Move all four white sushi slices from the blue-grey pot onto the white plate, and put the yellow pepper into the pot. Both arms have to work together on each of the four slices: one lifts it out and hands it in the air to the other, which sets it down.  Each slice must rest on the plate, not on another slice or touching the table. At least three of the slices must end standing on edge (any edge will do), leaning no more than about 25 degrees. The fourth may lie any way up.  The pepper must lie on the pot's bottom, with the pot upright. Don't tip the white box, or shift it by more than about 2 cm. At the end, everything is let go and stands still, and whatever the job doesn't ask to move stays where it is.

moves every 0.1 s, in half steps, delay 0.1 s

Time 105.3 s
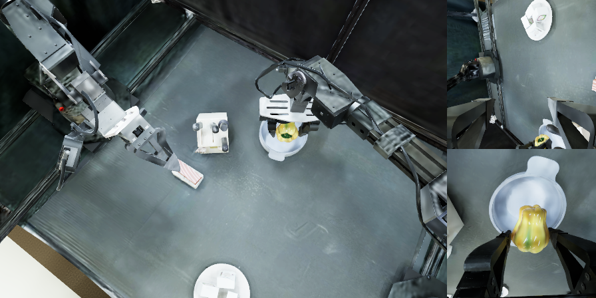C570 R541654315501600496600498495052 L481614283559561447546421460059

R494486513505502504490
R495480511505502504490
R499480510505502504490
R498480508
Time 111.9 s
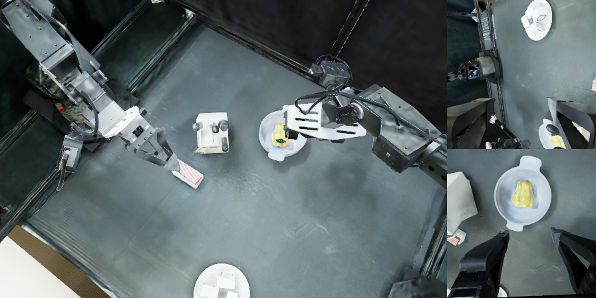C570 R545641309485596523598517496059 L481614283559561447546421460059

hold
hold
hold
hold
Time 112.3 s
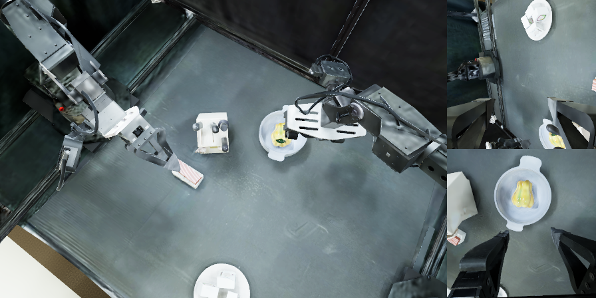C570 R545641309485596523598517496059 L481614283559561447546421460059

hold
hold
hold
hold
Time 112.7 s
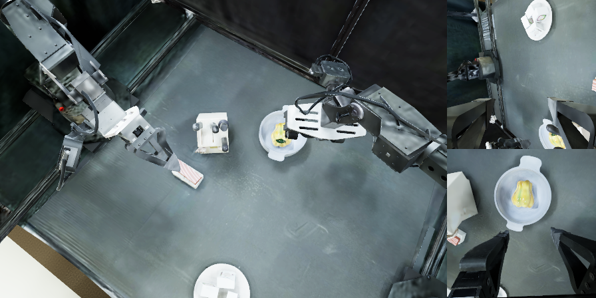C570 R545641309485596523598517496059 L481614283559561447546421460059

done
